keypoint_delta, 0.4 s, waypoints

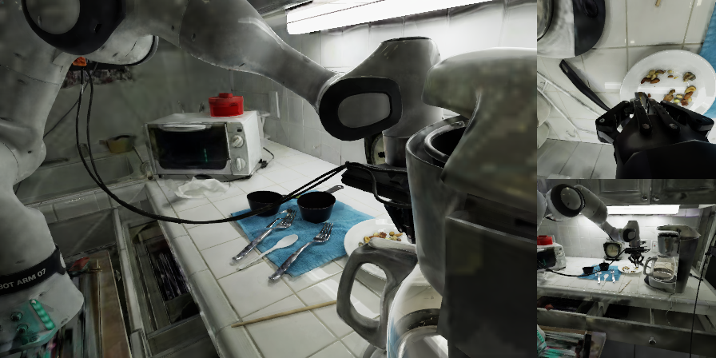R 242 331 455, 14 99 -6, -45 12 89, 12. Camera 374, -3 36 93, 100 7 0

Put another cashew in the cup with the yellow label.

R492485500488502509499499488
